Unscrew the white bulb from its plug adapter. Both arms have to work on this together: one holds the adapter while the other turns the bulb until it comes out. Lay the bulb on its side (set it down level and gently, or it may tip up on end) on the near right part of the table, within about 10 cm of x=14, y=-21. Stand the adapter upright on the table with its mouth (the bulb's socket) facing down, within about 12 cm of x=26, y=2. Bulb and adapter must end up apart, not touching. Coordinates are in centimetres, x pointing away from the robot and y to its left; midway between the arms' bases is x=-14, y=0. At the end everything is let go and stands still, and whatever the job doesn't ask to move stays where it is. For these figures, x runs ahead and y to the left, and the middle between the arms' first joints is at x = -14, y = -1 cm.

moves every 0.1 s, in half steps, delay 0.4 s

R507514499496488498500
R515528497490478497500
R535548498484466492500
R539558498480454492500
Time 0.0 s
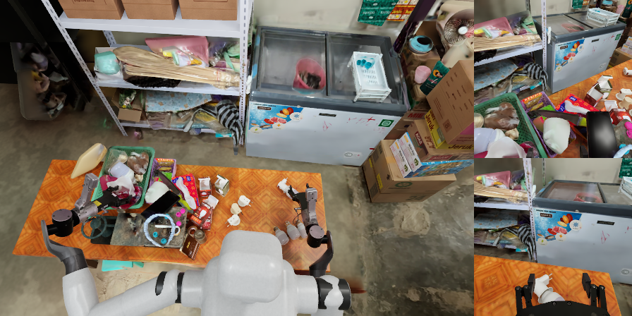C560 R569803386491526596600499510071e577795244 L383774368547557567584496445070e386752253

R549568501479450489500
R547570504479448489500
R540562505480454490500
R535550507484464492500
R523536508489472494500
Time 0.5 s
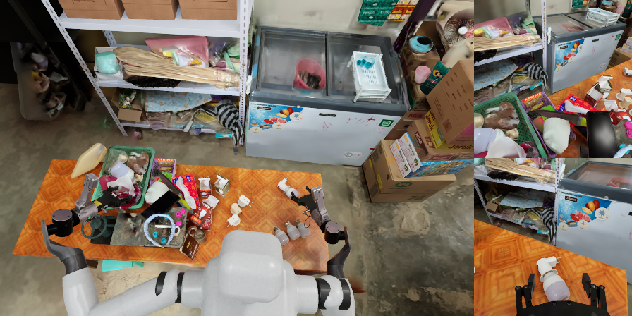C560 R573816384459540582590500545071e595790251 L383774368547557567584496445070e386752253

R519528507491480495500
R512514506495490497500
R506502505
hold
hold
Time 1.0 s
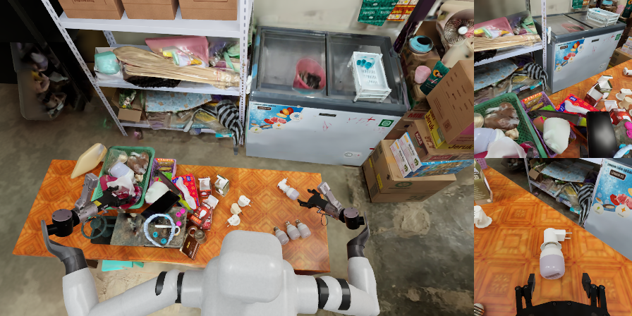C560 R579828384439552560572503570071e610784265 L383774368547557567584496445070e386752253

hold
R483508502
R465518502499498502500
R453532512
R456542524500498504500
R462538525
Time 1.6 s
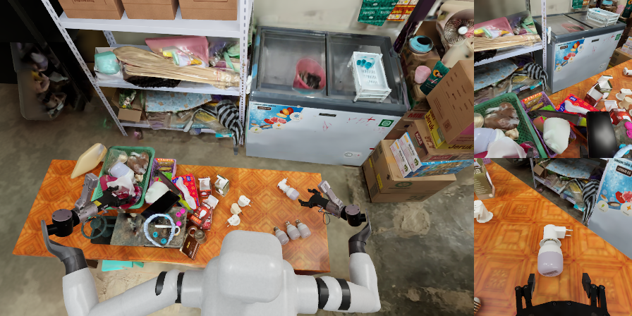C560 R580829385439554558570503571071e610783269 L383774368547557567584496445070e386752253

R472528524
R479520518
R483516516
R489508508502500501460
R495500504502500501460
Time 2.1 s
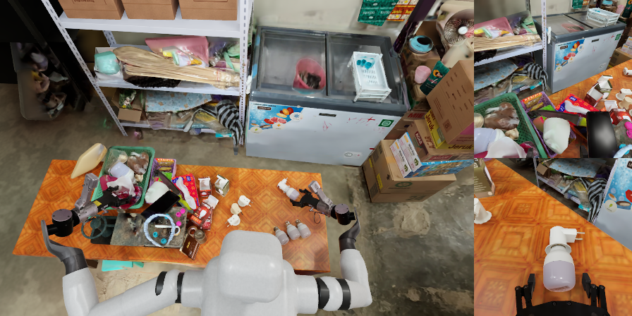C560 R570838389436553556569505573071e606786273 L383774368547557567584496445070e386752253

R499500502500500500460
R499502502500500500460
R497500501500500500460
R498500499500500500460
hold
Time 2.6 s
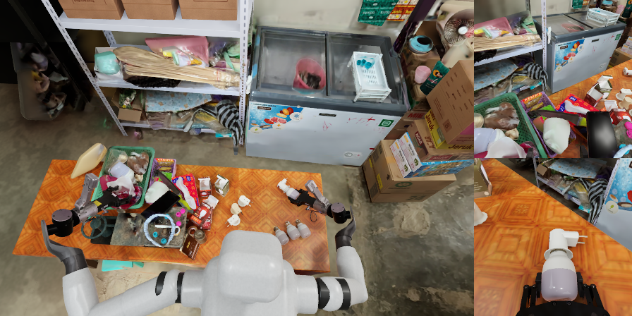C560 R568840391436552557569505573050e604788276 L383774368547557567584496445070e386752253

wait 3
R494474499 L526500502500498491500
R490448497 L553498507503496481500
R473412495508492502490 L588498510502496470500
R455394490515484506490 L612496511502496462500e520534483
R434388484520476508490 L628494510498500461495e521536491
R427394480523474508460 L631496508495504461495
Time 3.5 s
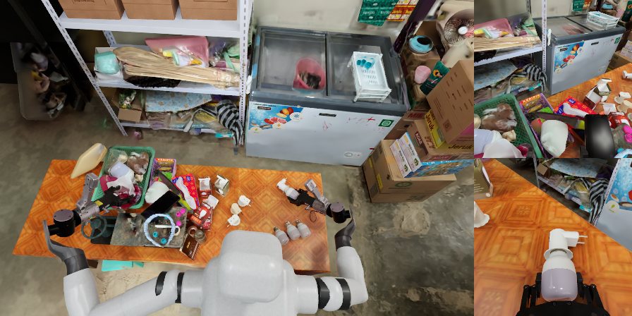C560 R566835391436552556568506573050e604787275 L388774369549554569584491447070e387754252

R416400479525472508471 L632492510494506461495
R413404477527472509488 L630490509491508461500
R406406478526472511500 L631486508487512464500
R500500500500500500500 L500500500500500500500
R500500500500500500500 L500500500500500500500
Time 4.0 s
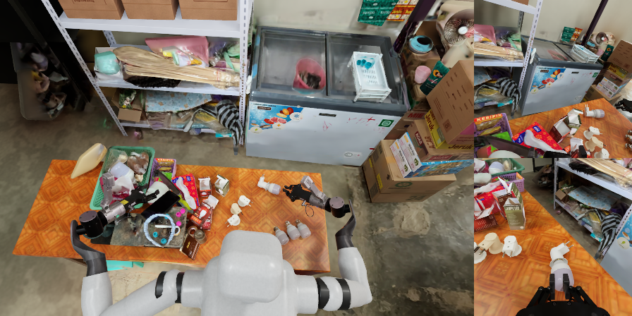C560 R549809386422538550553496585001e606786274 L419772372564535568576460448066e392763251

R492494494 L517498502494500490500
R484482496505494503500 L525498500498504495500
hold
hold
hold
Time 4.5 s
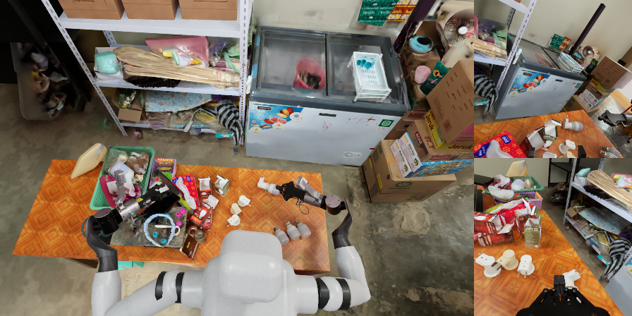C560 R540800384416531545544490589000e605787275 L432771372571529564568448448065e394768253

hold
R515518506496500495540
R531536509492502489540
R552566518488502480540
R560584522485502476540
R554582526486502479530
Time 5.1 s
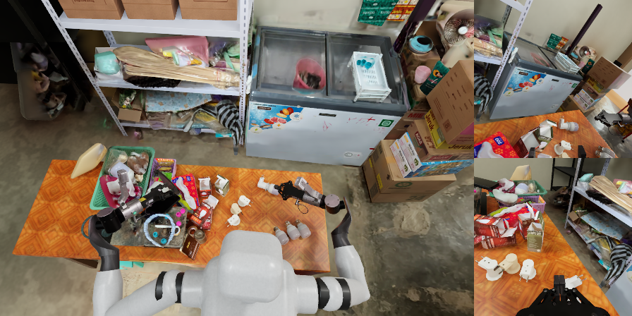C560 R540800384416531544544490589004e605787276 L432771372571529564568448448065e394769254

R542572527487502482517
R531556523490500486505e509482534
R520540517492500489500e510484528
R515520510497500492500
R509506505
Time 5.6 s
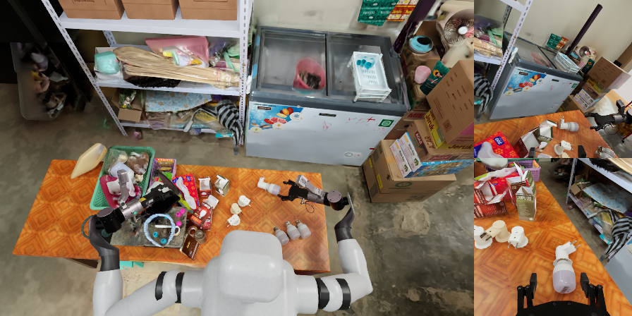C560 R553820389424551540543494590069e608784282 L432771372571529564568448448065e394769254

R505502503
R505502503
R504500502
hold
hold
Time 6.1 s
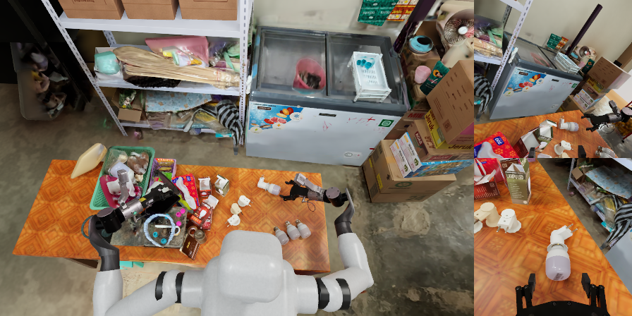C560 R554825391426555538543494590070e608782286 L432771372571529564568448448065e394769254

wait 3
R492518507
R481534515496502498500
R466548518494502499500
R459550522
R464542517497500501500
R468532513
R476522512
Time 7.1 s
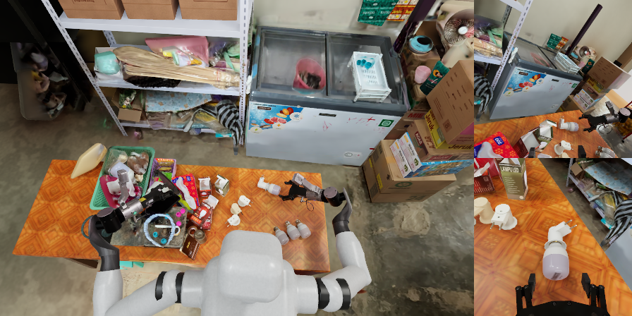C560 R553830393428557539544495590070e606782289 L432771372571529564568448448065e394769254

R480518508
R488508505500500500460
R493502501500500500460
R496500500500500500460
R496500500500500500460
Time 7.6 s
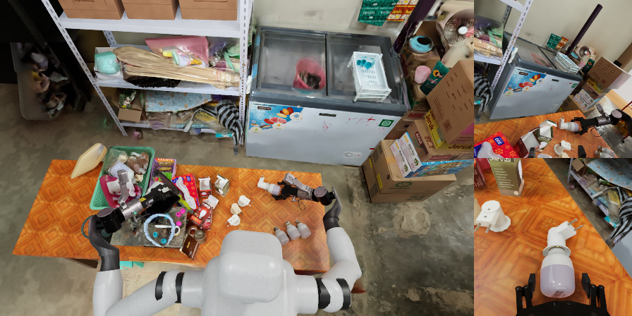C560 R546839397428558538544496590070e600785294 L432771372571529564568448448065e394769254

R496500498499500502460
R496500498499498502460
R496500498
hold
hold
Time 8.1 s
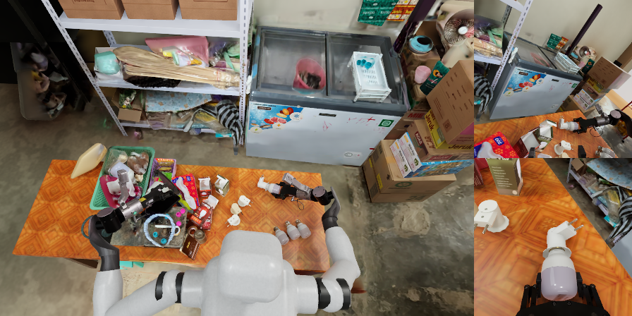C560 R546840398428558538544495590048e599785294 L432771372571529564568448448065e394769254

hold
R497472496 L528502503495506488491
R495444493 L557504507489512478491
R484410474493496521490 L592510510483520473494
R472394454482492543490 L616510511478524468500e483492559
R465400437479492550490 L631514503473528474500e478482568
R457406423479490554490 L633518495472530485500
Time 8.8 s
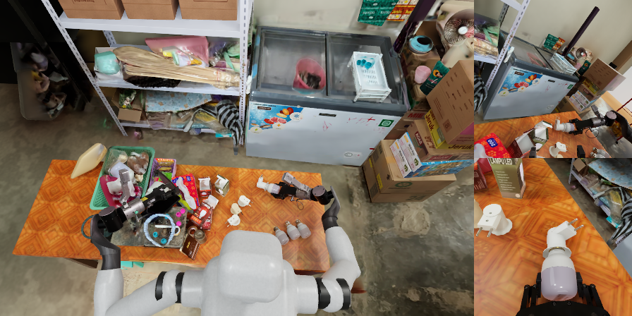C560 R544834397427558537543497590048e600785293 L438771373576525560561440448058e394769258

R450418411478490556490e512510452 L635514487469528495500
R444422408476490555490e510510446 L635512483467528503500e496488590
R451440412479488545490 L623504476470524509500e490472588
R457444423481490540490 L601508476473520517500
R468454445486494531490 L576504476478514516500
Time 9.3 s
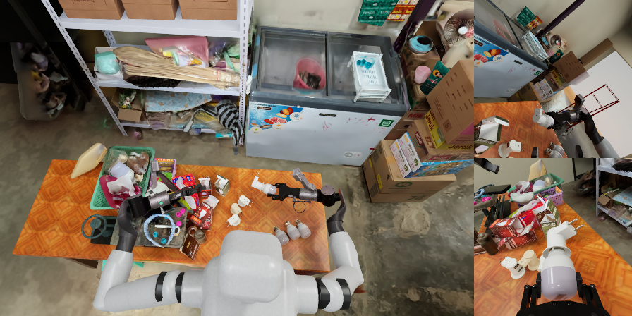C560 R534809382407527524531528591048e602786287 L467775373590520538537419454057e391769272

R477464458490496524490e508500475 L557500482485510512500e497472553
R491482479494498512490e514492490 L528500490494506508500e494476529
R498504490 L505500498
hold
hold
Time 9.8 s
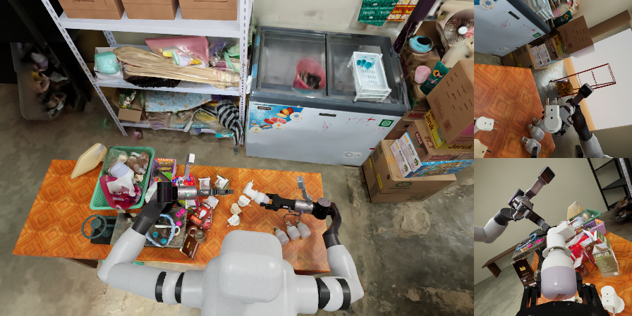C560 R523793364401493515509550586048e601789277 L493777368592535515538412471057e392766290

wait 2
L525512504500498500500
L549522510
L564522506502498496500
L565520509
L554518505e526518525
